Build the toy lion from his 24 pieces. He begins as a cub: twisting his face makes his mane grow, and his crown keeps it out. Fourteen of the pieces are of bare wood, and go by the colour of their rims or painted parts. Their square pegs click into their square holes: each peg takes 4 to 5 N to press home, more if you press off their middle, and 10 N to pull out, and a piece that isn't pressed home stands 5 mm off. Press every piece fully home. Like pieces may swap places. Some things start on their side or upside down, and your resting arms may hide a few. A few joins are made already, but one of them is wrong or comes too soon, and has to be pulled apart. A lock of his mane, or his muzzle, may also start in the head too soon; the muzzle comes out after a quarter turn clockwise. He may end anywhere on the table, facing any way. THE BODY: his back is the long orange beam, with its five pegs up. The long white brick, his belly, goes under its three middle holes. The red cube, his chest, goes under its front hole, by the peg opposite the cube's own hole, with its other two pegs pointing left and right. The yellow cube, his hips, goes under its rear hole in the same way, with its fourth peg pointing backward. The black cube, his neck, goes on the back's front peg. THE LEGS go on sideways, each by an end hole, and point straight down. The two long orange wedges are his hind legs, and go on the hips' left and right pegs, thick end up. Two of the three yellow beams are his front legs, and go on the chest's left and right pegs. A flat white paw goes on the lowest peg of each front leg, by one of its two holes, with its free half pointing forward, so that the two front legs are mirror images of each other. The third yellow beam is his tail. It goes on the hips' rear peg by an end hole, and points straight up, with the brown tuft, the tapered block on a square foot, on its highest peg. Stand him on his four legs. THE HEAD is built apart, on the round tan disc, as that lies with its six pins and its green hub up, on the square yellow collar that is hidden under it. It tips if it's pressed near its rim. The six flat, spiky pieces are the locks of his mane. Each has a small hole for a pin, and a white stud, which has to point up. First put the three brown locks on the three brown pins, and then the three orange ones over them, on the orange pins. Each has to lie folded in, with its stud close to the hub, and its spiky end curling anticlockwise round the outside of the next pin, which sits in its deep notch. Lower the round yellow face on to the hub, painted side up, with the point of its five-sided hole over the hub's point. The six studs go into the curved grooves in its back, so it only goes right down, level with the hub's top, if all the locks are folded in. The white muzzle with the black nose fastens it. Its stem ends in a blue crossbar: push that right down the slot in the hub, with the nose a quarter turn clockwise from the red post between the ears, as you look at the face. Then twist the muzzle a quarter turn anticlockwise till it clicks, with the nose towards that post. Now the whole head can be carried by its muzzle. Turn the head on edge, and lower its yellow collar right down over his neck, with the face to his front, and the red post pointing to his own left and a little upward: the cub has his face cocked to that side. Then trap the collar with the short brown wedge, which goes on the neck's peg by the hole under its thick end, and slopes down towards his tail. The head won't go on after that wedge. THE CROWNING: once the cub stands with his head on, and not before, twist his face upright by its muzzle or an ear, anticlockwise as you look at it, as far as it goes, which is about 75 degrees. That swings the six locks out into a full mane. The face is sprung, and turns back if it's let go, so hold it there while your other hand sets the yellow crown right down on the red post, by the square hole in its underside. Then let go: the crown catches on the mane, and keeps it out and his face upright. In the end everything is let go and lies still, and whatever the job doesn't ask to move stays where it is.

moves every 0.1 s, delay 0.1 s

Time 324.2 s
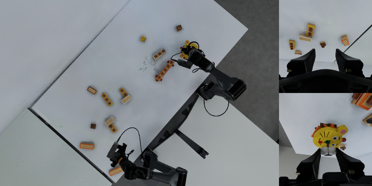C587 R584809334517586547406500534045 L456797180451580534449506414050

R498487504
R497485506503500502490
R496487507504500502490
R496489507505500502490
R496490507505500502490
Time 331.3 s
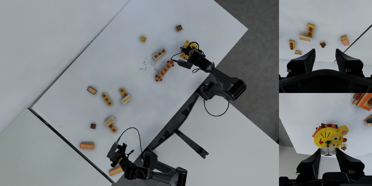C587 R585809334519586547406501535045 L456797180451580534449506414050

R498498502
R498498502
R497497502
R497497502
R497497502
R498497502
R498497502
R498497502
R498497501
R499497501
R499497501
R499497501
R499497501
R499497501
R498497501
R499497501
R499497501
R499497501
R499498500
R499497500
R500497500
R500497500
R500498500
R500498500
R500498500
R500497500
R500497500
R500498500
R500498500
R500498500
hold
R500499500
R500500499
R500501499
R500502499
R501503499
R501503499
R502504498
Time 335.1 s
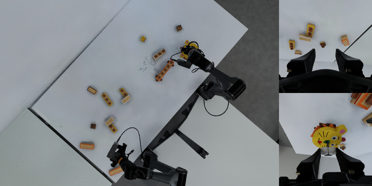C587 R584809334518586548406500535045 L456797180451580534449506414050

R502504498
R502504498
R502504498
R502504498
R502504498
R502504498
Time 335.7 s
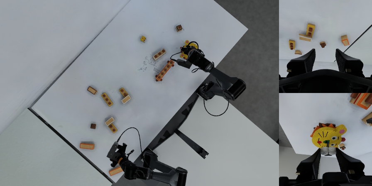C587 R584810334518586548406500535045 L456797180451580534449506414050

R502504498
R502504498
R502502498
R502501498
R503501498
R504501498
R504501499
R503501500
R501501500
R500501500
R500501499
R499501498
R500501497
R501501496
R502501496
R504501496
R505501498
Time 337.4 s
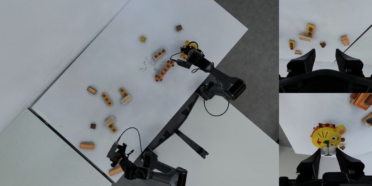C587 R583810334517586548406499534045 L456797180451580534449506414050

R505501498
R504501499
R503501500
R502501499
R502501499
R502501499
R502501498
R502501498
R502501498
R502501498
R502501499
R502501499
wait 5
R501498499
R501496500
R500494500
R500492500
R500490501
R499488502
R497487503
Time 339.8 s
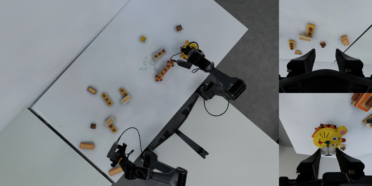C587 R584809333518586547406501534045 L456797180451580534449506414050

R497486503502500502490
R498490503502500502490
R499493502
R499495502
R500496501
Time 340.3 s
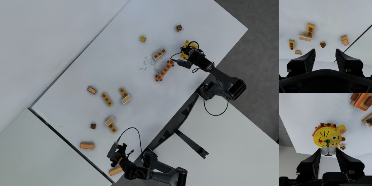C587 R584808334518587547406502534045 L456797180451580534449506414050

R500498501
R501499501
R500498502
R499497502
R498496503502500502490
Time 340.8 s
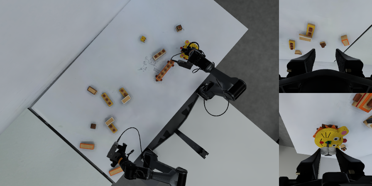C587 R585809333519587546406502534045 L456797180451580534449506414050

R498496503502500502490
R498495503502500502490
R498495503502500502490
R498495503502500502490
R498495503502500502490
R497495503502500502490
R497495502502500502490
R497495502502500502490
R497495502502500502490
R497495502502500502490
R497495502502500502490
R497496502
R498496502
R498497502
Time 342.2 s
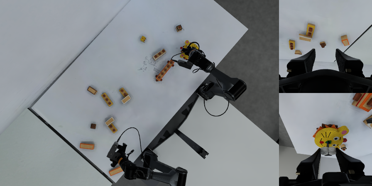C587 R585809333518587546406501534045 L456797180451580534449506414050

R498497502
R498497502
R498497502
R498498502
R498497502
R498497502
R499498502
R499498502
R498498502
R499498501
R499498501
R499498501
R498498502
R498498502
R498498502
R498499503
R498499503
R498500503
R498500502
R499501502
R499501502
R499501502
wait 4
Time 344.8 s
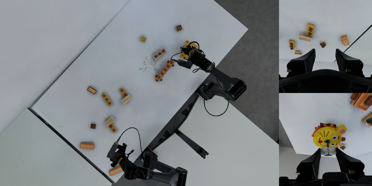C587 R584808334517586547406500534045 L456797180451580534449506414050

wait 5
R500501500
R501501500
R501502501
R501503500
R501503500
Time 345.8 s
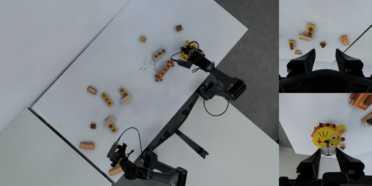C587 R583809334517586547406499534045 L456797180451580534449506414050

R502504499
R502504499
R502505499
R503506498
R503506498
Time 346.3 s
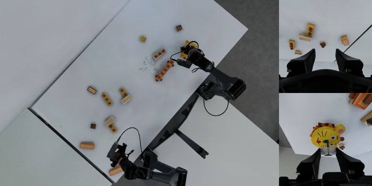C587 R583809335516586548406499534045 L456797180451580534449506414050

R504507497
R503506498
R504505498
R504505497
R504505497
R504505497
R504505497
R504505497
R503505497
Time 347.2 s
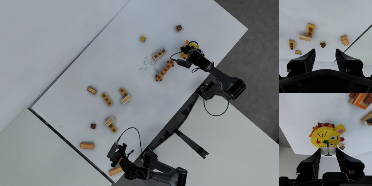C587 R583810335516586548406498534045 L456797180451580534449506414050

R503505497
R503504497
R503504497
R503502497
R502500497
R502498498499500499490
R501496499
R501495499
R501493499
R500491500500500500490
R499489500
R498487501
R497487501501499502490
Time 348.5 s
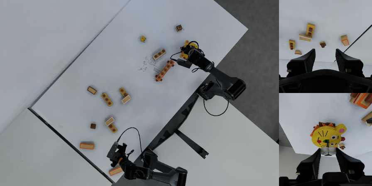C587 R584809335517586548406500534045 L456797180451580534449506414050

R498490500
R499493499
R500494499501500501490
R500496498
R501497497
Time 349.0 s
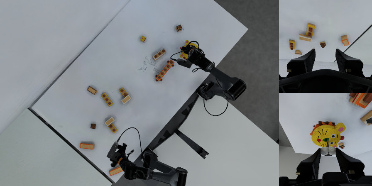C587 R583808335517586549406499534045 L456797180451580534449506414050

R502498497500500500490
R502498498
R502499498
R501499498
R501498499
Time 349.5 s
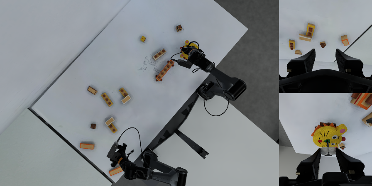C587 R584809334518586548406501534045 L456797180451580534449506414050

R500497499
R500497500
R499496500
R499495501
R499495501
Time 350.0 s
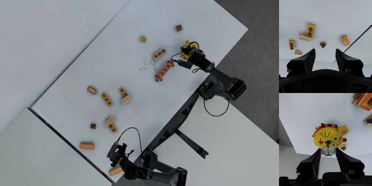C587 R585809334518586547406501534045 L456797180451580534449506414050

R499495501
R499495501
R499495501
R499496501
R499496501
R499496501
R499496500
R499496500
R499496501
R499497501
R499497501
R499497501
R499497501
R499497500
R499497500
R500497501
R500498501
R500498500
R499498500
R499498500
R499498501
R500498501
R499498501
R499499501
R498499501
R498499501
R498500501
R498500501
R498500501
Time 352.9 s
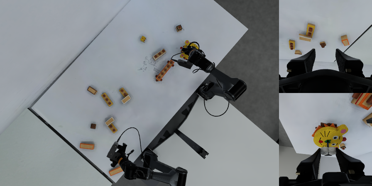C587 R585809334518586548406500534045 L456797180451580534449506414050

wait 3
R499501500
hold
R499501499
R499502499
R500503499
R500503499
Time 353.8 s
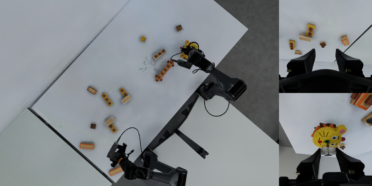C587 R584809334517586549406499534045 L456797180451580534449506414050

R501504499
R501505499
R501505499
R501505499
R502505499
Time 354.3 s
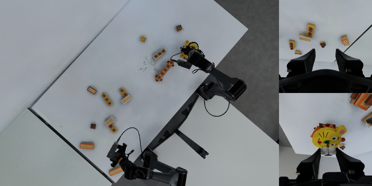C587 R584809334517586549406499534045 L456797180451580534449506414050

R502505499
R502505499
R501505498
R501505498
R502505498
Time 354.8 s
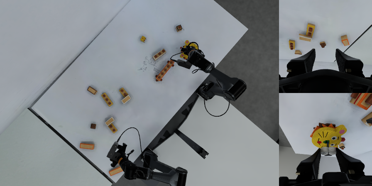C587 R584810334517585550406498534045 L456797180451580534449506414050

R502505498
R502505498
R501505497
R501505498
R502505498
R502505498
R501505498
R501505497
R501505498
R502505498
R502505498
R501505498
R501505497
R501505498
R502505498
R502505498
R501505497
R501505497
R501505498
R502505498
R502505498
R502504498
R503502498
R504502498
R504502497
R504503498
R504503500
R503502500
R501502499
R500502498
R499503497
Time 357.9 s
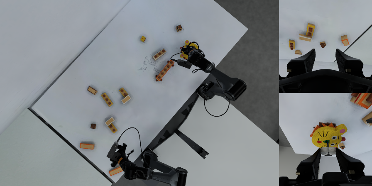C587 R584810335516585550406498534045 L456797180451580534449506414050

R500502496
R501503495
R502503495
R503503495
R504503496
R505503497
R504503498
R503503498
R502503498
R502502498
R502503497
R502503497
R502503497
R502503497
R502503497
R502502497
R502502497
R502502497
R501502498
R501502498
R501502498
R501502498
R501502497
R501502498
R501501498
R501502498
R501502498
R501502498
R501502498
R501502498
R501502498
R501501498
R501499499
R501497499
R501495500
R500493500
R500491500
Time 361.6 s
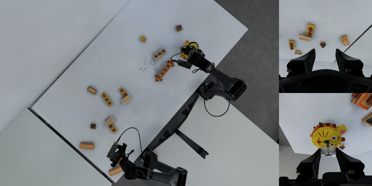C587 R584810335516585550405499533045 L456797180451580534449506414050

R500489501
R499487503502501501490
R498485505503500501490
R497486506504500501490
R497488506503500501490
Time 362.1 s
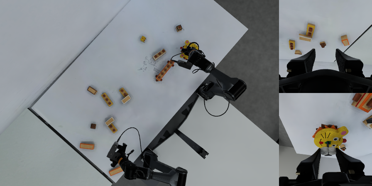C587 R585809333518587547406501534045 L456797180451580534449506414050

R498490505503500502490
R498491505503501502490
R497493505503500502490
R498494504502500502490
R498494504
R498495504
R498495504
R498496504
R498496504
R498495504
R498496504
R498496504
R498496504
R498496504
R498496504
R498496504
R499496503
R499496502
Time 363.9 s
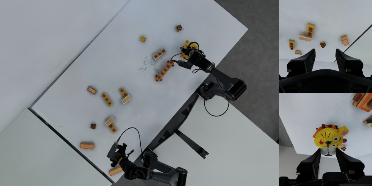C587 R585809333518587547406501534045 L456797180451580534449506414050

R499496502
R499496502
R499496502
R499496502
R499496502
R499497502
R499497502
R499497501
R499497501
R499497501
R499497501
R499497501
R499497501
R499498501
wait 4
R499500501
hold
R499500502
R499501502
R498501502
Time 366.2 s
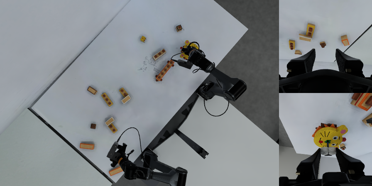C587 R584809333518586547406500534045 L456797180451580534449506414050

R499502502
R499502501
R499503501
R499503501
R500502501
R500503501
R500503501
R500503501
R500503501
R500503501
R500502501
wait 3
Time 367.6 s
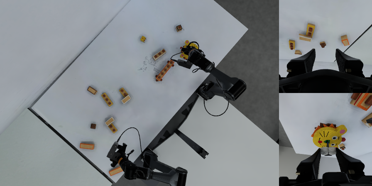C587 R584809334518586547406500534045 L456797180451580534449506414050

hold
R501501500500501499490
R502502500
R501502500
R501503500
R501503499
R501503499
R501504499
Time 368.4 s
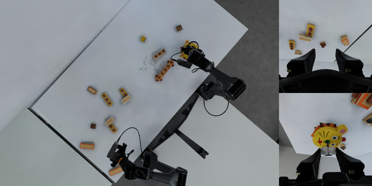C587 R584809334518586548406500535045 L456797180451580534449506414050

R501505499
R502506498
R502506498
R502506497
R502505497
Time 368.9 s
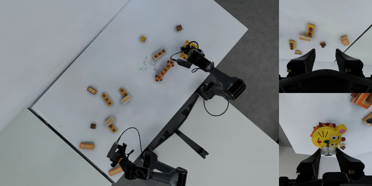C587 R584809335518586548406500535045 L456797180451580534449506414050

R502505497
R503505497
R502505497
R502505497
R503505497
R503505497
R502505497
R502505497
R502505497
R503505497
R502505497
R502505497
R502505497
R502505497
R502505497
R502505497
R503503496
R503502496
R504502496
R505502496
R504502497
R504502498
R503502498
R502502498
R501502497
R500502496
R501502495
R501502495
R502502495
R504502495
R504502496
R504502497
R503502497
R503502498
R502502498
R502502497
R502502497
R502502496
R502502496
R502502497
R502502497
R502502497
R502502497
R502502497
R502502497
R502502497
R502502497
R502502497
R501502497
R502502497
R502502498
R502502498
R502501498
R502502498
R502502498
R502502498
R502501498
R502502498
R501501498
R501501498
R502502498
R502501498
R501502498
R501500498
R501498499
R501496499500500500490
R501495500
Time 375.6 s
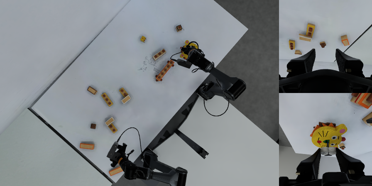C587 R584810335517585549406500534045 L456797180451580534449506414050

R500493500
R500492501
R500490500
R499489500
R499487500
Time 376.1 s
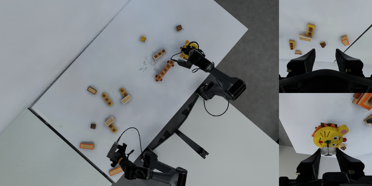C587 R585809334519586547406502534045 L456797180451580534449506414050

R498486500
R497486501
R495487503503500502490
R494487505503500502490
R494488506503500503490
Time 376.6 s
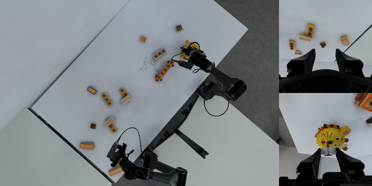C587 R586809332521587545407504536045 L456797180451580534449506414050

R494489506503499503490
R494490505503499503490
R493489505504499502490
R493489506504499502490
R494489506504500503490
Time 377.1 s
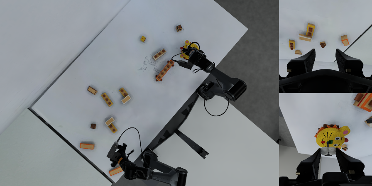C587 R586809332520587545407504536045 L456797180451580534449506414050

R495489506504500502490
R495489506504500502490
R495489506504500502490
R495489506504500503490
R494489506504500503490
R496491506503499502490
R496492505503499502490
R496492505503499502490
R496492505503500502490
R496492505503500502490
R496492505503500502490
R496492505503499502490
R496492504503499502490
R496492504503499502490
R496492504503499502490
R496492505503500502490
R496492505503499502490
R497492504503499502490
R497492504503499502490
R497492504503499502490
R496493504503499502490
R496493504503499502490
R496493504503499502490
R497493505503499502490
R497493505503499502490
R497493504
R497494503
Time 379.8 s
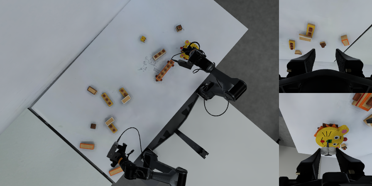C587 R585808332520587546407502536045 L456797180451580534449506414050

R497494503
R497494504
R498494504
R498494504
R497494504
R497494503
R497494503
R498494504
R498494504
R497494504
R497494503
R497494503
R497494504
R497494504
R498494504
R498494504
R497494504
R497494503
R497497503
R498500502502500500490
R498502501
R497501502
R495501503502499501490
R495501504
R496502504
R497503503
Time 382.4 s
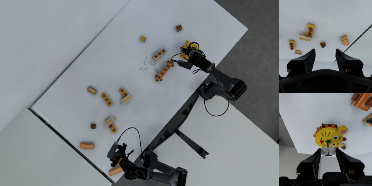C587 R585808333519586547406501535045 L456797180451580534449506414050

R498503502
R498502502
R498502502
R498501503
R498501503
R498501503
R498501502
R498501502
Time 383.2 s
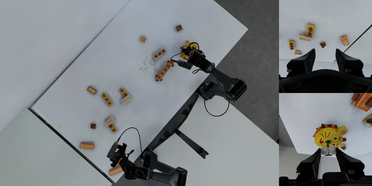C587 R585808333519586547406501535045 L456797180451580534449506414050

R499501502
R499501502
R499501502
hold
hold
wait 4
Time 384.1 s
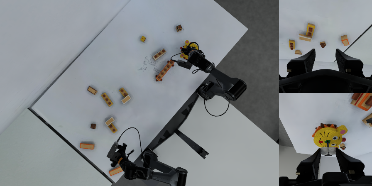C587 R584809333518586548406501535045 L456797180451580534449506414050

hold
R499501498
R498502497499500501490
R498502498
R498501498499499501490
R499502499
R499502500500499500490
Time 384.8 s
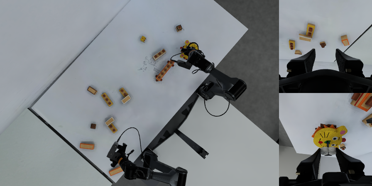C587 R584809333518586548406500535045 L456797180451580534449506414050

R499502499
R499502499
R500502500
R500502500
hold
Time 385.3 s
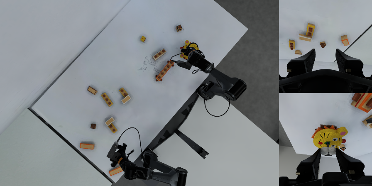C587 R584810333518586548406501534045 L456797180451580534449506414050

hold
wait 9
R500501500500501501490
R500503499499502501490
R500504500
R501505501500501500490
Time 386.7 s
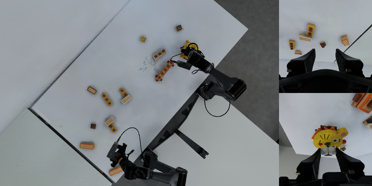C587 R584811333518586548406501534045 L456797180451580534449506414050

R501506501
R501506500
R501506501
R501506500
R501507500
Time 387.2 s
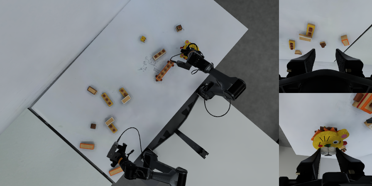C587 R584813333518586548406500535045 L456797180451580534449506414050

R501507500
R501506500
R501506501
R501505501
R501505500
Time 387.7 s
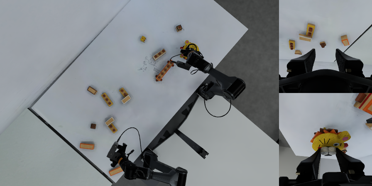C587 R584815333518586548406500535045 L456797180451580534449506414050

R501503500
R501502500
hold
hold
R501501500500500500518
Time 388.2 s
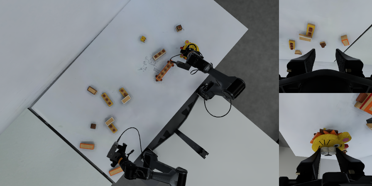C587 R584816333518586548406500535045 L456797180451580534449506414050

R501501500500500500518
R501500500500500500515
hold
hold
hold
